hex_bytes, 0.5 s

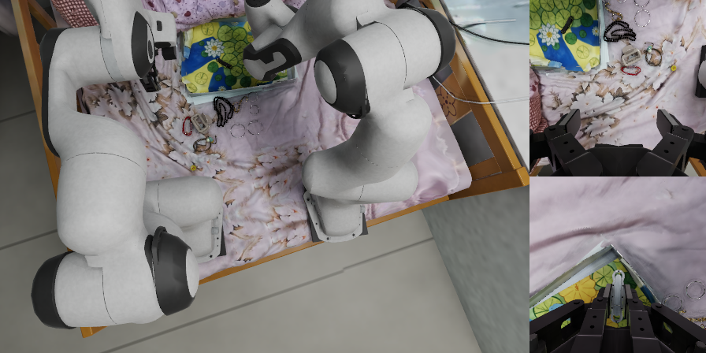R 39 1114 530, 16 99 -5, -48 3 -87, 13. L -270 875 402, -2 100 -1, 12 -1 -99, 85. Camera 1214, 0 99 16, 100 0 0

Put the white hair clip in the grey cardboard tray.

77A7489607E8800806FFB800800800800800800004
